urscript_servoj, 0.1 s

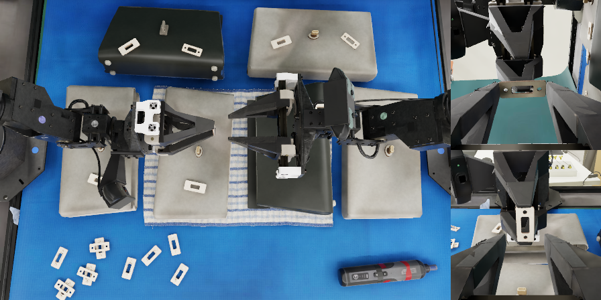R joints 0 3 48 -1 -50 1, -1 3 206, -1 100 -2, 100 1 0, 30. L joints -1 -2 59 -1 -55 91, -6 46 202, -1 -100 -2, 1 2 -100, 36. Camera -159 12 778, 21 1 -98, 1 -100 -1
servoj([0.0046, 0.0570, 0.8392, -0.0163, -0.8746, 0.0134]) # right
rq_move(127) # right
servoj([-0.0257, -0.0431, 1.0253, -0.0141, -0.9656, 1.5850]) # left
rq_move(99) # left

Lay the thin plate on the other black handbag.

rq_move(122) # right
servoj([-0.0248, -0.0426, 1.0251, -0.0143, -0.9657, 1.5830]) # left
rq_move(146) # left
